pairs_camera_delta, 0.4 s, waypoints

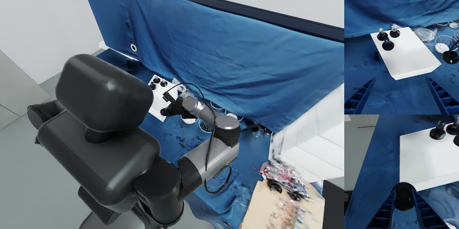R -47 -30 934, -59 5 81, 59 -66 47, 32. L -265 -137 918, 62 -12 78, 65 63 -42, 101. Camera 945, 0 -55 -83

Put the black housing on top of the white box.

R: position x=-33 y=-53 z=+34 rotation rx=+0.5 ry=+0.9 rz=-0.6 grip=-32
